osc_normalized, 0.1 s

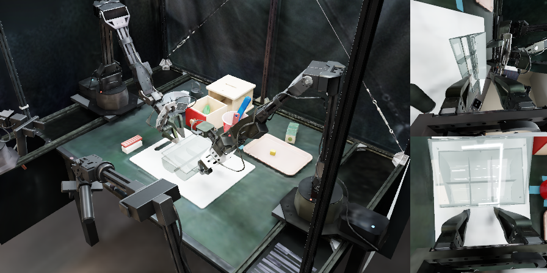R -58 -104 29, 0 53 -85, 100 -1 0, 60. L -53 25 82, -11 -87 -47, -5 -47 88, 47. Camera -838 -773 891, 61 54 -58, 66 -75 0

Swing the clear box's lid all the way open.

[0.000, 0.000, 0.000, 0.000, 0.000, 0.000, -0.99, 0.001, -0.001, -0.004, 0.000, 0.000, 0.000, -0.51]
